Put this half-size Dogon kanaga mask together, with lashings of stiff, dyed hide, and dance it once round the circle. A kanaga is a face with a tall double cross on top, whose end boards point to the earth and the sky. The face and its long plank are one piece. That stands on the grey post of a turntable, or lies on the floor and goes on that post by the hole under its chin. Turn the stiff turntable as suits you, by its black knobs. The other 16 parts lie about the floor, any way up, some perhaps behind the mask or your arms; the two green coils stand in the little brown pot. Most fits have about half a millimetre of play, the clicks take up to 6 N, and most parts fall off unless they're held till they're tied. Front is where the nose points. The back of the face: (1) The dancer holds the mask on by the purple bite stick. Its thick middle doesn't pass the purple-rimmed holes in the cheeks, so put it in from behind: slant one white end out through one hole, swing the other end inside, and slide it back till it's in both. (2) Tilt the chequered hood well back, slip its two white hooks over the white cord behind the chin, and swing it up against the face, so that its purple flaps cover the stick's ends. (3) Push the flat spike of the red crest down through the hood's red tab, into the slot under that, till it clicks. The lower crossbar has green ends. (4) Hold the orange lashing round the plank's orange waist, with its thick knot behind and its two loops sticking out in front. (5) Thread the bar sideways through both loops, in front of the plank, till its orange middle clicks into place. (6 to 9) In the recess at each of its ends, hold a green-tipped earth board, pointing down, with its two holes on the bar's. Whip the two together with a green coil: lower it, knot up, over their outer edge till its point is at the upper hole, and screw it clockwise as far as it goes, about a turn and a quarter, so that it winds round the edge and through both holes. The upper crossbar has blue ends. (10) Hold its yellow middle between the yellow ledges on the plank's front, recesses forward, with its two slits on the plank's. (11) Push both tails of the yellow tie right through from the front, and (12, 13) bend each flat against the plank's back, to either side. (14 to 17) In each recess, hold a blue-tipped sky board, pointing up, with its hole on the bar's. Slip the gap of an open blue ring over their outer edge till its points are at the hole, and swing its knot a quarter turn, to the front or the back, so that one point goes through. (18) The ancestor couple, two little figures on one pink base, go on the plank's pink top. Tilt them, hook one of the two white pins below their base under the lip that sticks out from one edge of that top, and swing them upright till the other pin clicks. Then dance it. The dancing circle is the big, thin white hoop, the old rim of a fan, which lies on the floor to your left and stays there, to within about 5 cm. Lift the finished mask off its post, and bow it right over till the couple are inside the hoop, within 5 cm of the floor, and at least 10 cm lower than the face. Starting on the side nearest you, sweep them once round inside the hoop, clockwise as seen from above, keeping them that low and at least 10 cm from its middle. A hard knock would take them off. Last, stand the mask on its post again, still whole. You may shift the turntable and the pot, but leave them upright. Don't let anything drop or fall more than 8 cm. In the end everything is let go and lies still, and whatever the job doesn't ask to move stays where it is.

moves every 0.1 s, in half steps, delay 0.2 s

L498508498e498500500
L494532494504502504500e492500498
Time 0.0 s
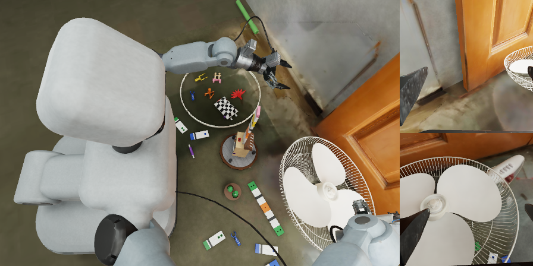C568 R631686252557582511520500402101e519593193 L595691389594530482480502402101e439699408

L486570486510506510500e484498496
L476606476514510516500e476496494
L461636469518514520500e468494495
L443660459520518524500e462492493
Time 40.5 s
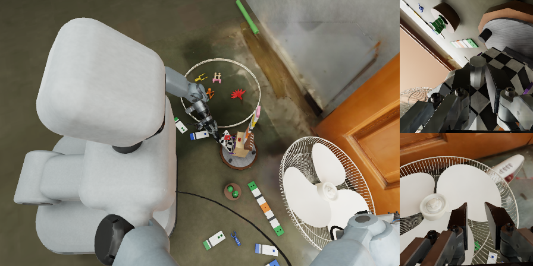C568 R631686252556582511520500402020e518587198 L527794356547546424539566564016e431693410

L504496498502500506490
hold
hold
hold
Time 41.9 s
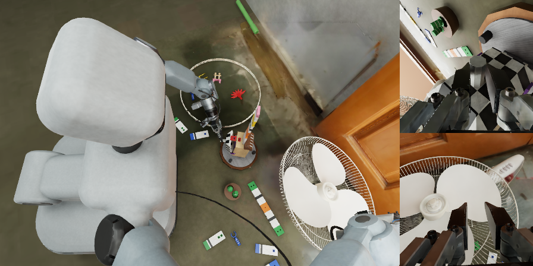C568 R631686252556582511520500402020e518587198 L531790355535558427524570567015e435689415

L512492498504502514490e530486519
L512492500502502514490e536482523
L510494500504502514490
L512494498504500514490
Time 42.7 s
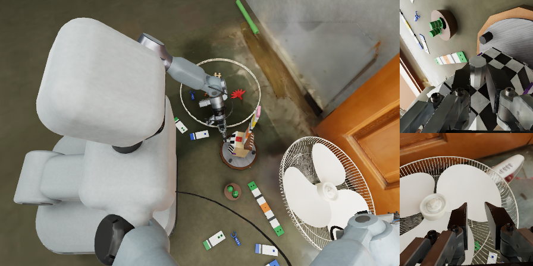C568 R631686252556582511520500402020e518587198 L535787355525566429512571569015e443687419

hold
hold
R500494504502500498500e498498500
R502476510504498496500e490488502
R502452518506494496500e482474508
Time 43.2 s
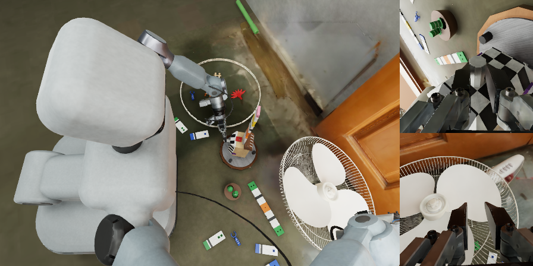C568 R631686252557582511520500402020e518587199 L535787355524566429512571569015e445685420

R504424526506490492500e472460515
R505398532508488490500e460450517
R499376536510486488500e448442521
R493356536512484486500e434434523
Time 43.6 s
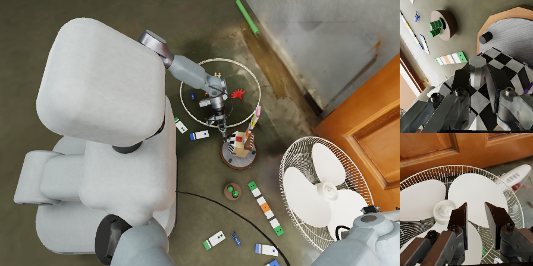C568 R631674257559579519526504403020e513581200 L535787355524566429512571569015e445685421

R483338536512482484500e420432525
R471320535514482482500e406432528
R455306535514482480500e393434530
R437296529514482478500e381440532
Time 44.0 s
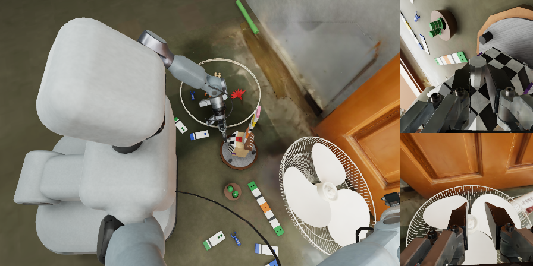C568 R628644267563570534539510408020e500568206 L535787355524566429512571569015e445685421

R418288527516480476500e371448534
R398286522516480476500e363460535
R378288518514482476500e357474537
R360288515514482474500e353486537
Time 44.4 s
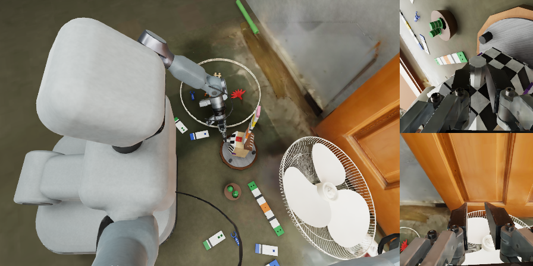C568 R613603275565555552555513417020e475557213 L535787355524566429512571569015e445685421

R342296511515480472500e353500537
R328308505515480470500e355514535
R316326503513480470500e361528535
R306344502513480472500e369538534
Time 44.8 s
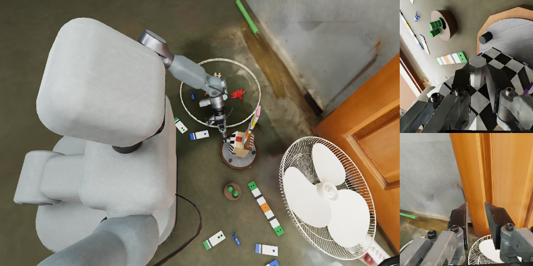C568 R582560280564536568570510429020e446555220 L535787355524566429512571569015e445685421

R302364498511482472500e379546532
R306384496511484472500e390552528
R314406495510484474500e404554526
R330428493508484476500e422552523
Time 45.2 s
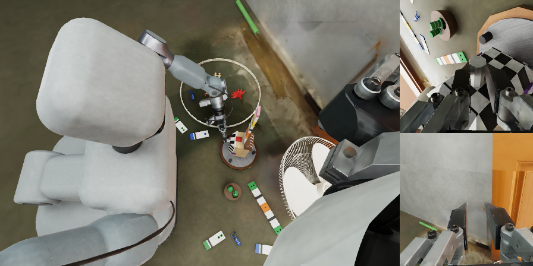C568 R541530282558517580581501441020e420563227 L535787355524566429512571569015e445685421

R352446493506486480500e436548521
R380460492506490484500e450540517
R412474494504494488500e464532513
R448486495502496492500e478520506
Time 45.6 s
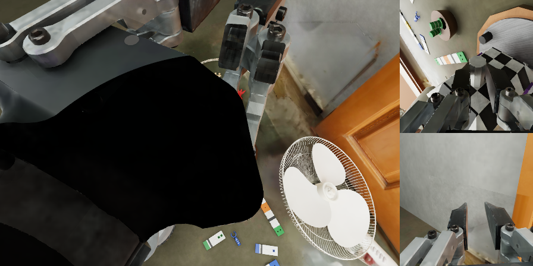C568 R508516281549504587587491451020e405572231 L535787355524566429512571569015e445685421

R480494496e492508502
R496498498
hold
hold
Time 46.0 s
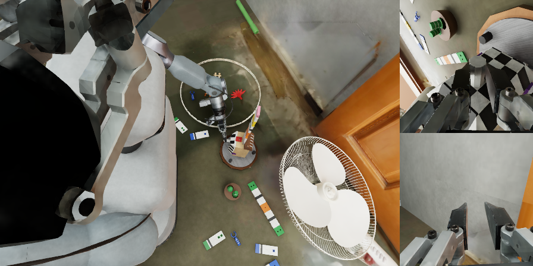C568 R498514281547501588588487453020e400576233 L535787355524566429512571569015e445685421

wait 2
R498500500e498502500
R490504498498502496500e492508500
R480508494494504492500e484518498
R470514493492506490500e476526494
R460518493490506486500e470536493
R448522491486506480500e464546491
R442528489484508476500e460556489
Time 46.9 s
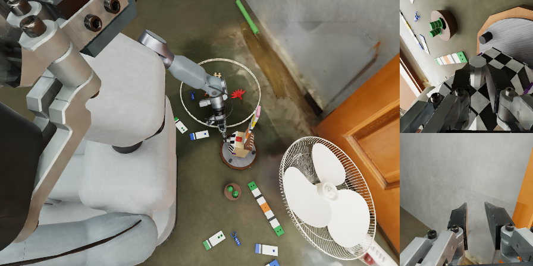C568 R494515279551502586585480451020e397581233 L535787355524566429512571569015e445685421

R434532485484510474500e454568487
R430538481479512472500e454578485
R426544479477514468500e454588485
R424550477477516464500e456600485
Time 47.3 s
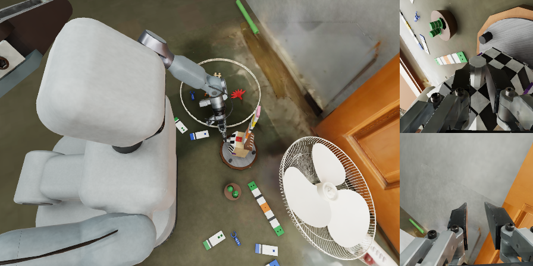C568 R482521275558503582575459448020e388593230 L535787355524566429512571569015e445685421

R423554471475518462500e460610483
R423558467473520460500e468618483
R423562463471524459500e474626482
R427568459471526457500e484636482
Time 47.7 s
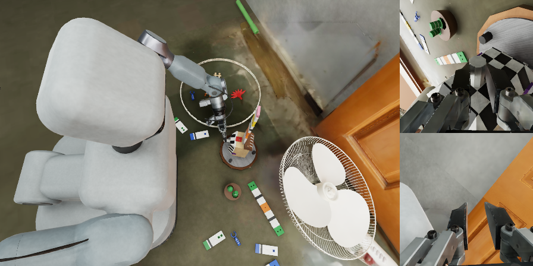C568 R467531269569501572554433449020e380614227 L535787355524566429512571569015e445685421

R429568455471528455500e496642482
R433570449471532455500e508646482
R435570445471534453500e522648482
R437570441471536451500e536650481
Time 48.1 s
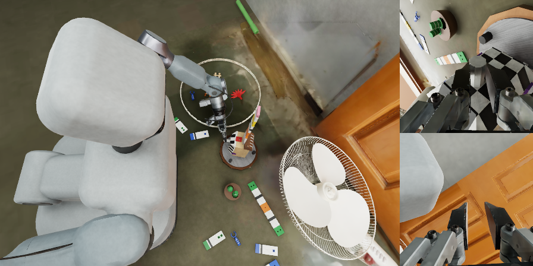C568 R453545258582490557518411458020e378641224 L535787355524566429512571569015e445685421

R439568437473540450500e550648481
R441568431475544450500e566644483
R441566429479546450500e580640483
R441566425481548450500e594632484
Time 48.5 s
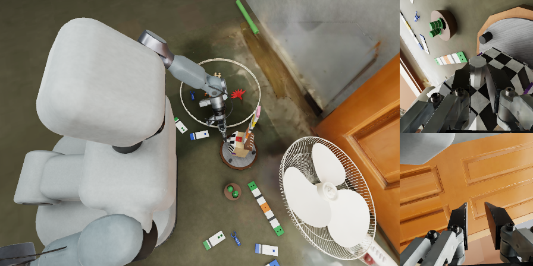C568 R440559244589469534475405478020e386671220 L535787355524566429512571569015e445685421

R439568423483552452500e608622484
R437568421489554452500e618610484
R435572421493554452500e630598486
R433576423497554454500e638584485
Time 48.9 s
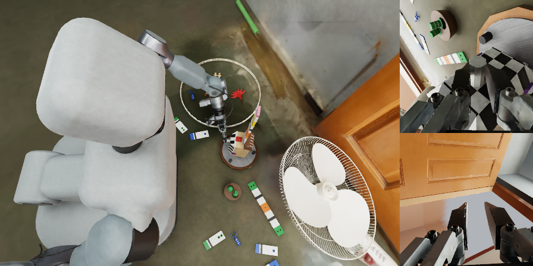C568 R427573226581441506441419506020e405698217 L535787355524566429512571569015e445685421

R433580423501556456500e642568485
R433586425505556458500e646554487
R433594429511554458500e648540487
R435602431517552460500e648524487
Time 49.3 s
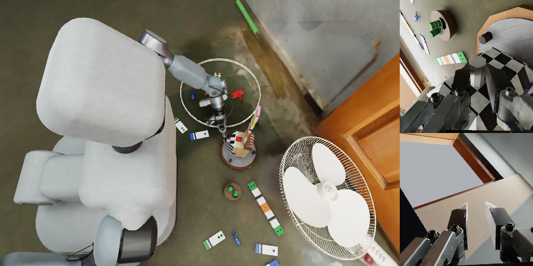C568 R412589208554419477427441535020e433714215 L535787355524566429512571569015e445685421

R439608437519548462500e644510487
R445616443523546464500e640498487
R453622449527542465500e636486490
R463626457529538465500e628476490
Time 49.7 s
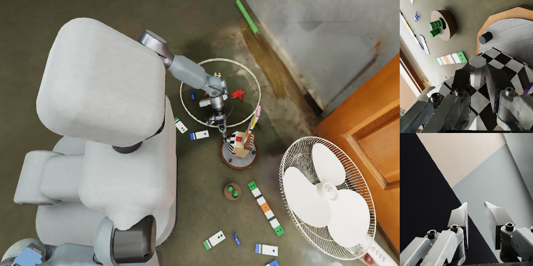C568 R399611192517414451430455555020e463719212 L535787355524566429512571569015e445685421

R471630461531534467500e622466490
R481630466533530469500e612460490
R492628474533526471500e600454490
R502622480534522473500e592450490
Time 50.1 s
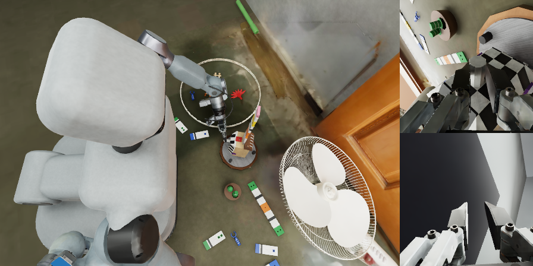C568 R391639181482428432435457563020e489713210 L535787355524566429512571569015e445685421

R510616484532518475500e580450493
R516608490530514477500e570450493
R520600494528512479500e560452493
R522588498526508482500e552454493
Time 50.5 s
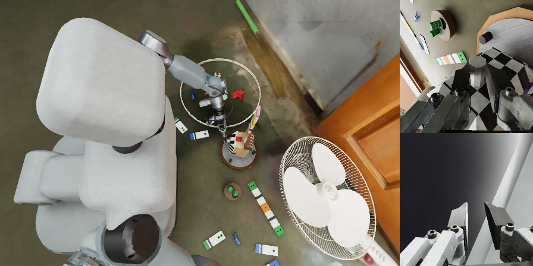C568 R392665176460452422436453561020e507704209 L535787355524566429512571569015e445685421

R524576500522506484500e542460493
R522562502520506488500e534464493
R520550502516504490500e526470496
R514532504510502492500e518480498
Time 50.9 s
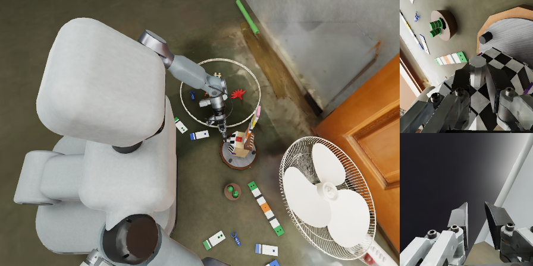C568 R397683175452472417433451555020e517695208 L535787355524566429512571569015e445685421

R506518504506502496500e510488498
R500508502e504496498
hold
hold
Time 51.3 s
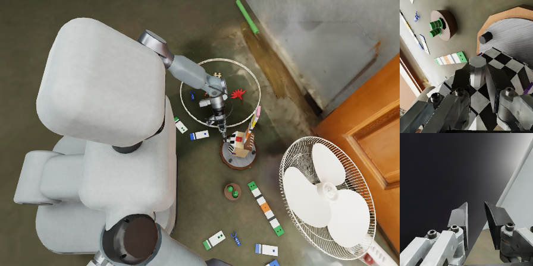C568 R400689175450480416431450553020e521691207 L535787355524566429512571569015e445685421

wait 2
R496504508500502498500e500498498
R488518526498508494500e498496490
R477536552494518488500e494492478
R471558577490526482500e489488468
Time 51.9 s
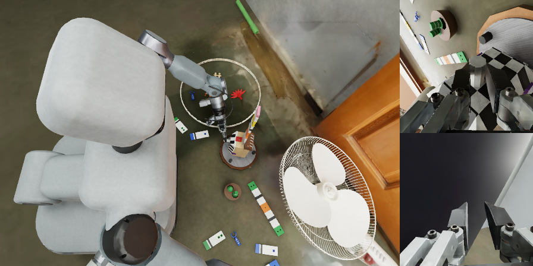C568 R399689176448480417432451554020e521691206 L535787355524566429512571569015e445685421

R472576603488534476500e485484460
R482592626487540472500e481482452
R499604648483548470500e477478448
R523612660481554470500e473476446
